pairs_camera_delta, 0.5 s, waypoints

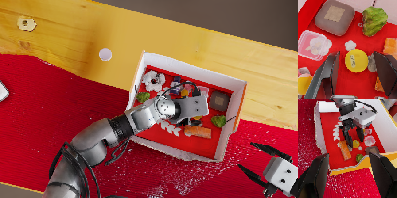R 219 125 648, -66 -38 64, 53 -85 4, 48. L 141 42 843, 73 11 68, 7 97 -22, 44. Camera 857, 0 -22 -98

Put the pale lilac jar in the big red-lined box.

R: position x=+0 y=+0 z=+0 grip=+1 | L: position x=-36 y=-28 z=-65 rotation rx=-0.2 ry=-1.9 rz=-7.1 grip=+1
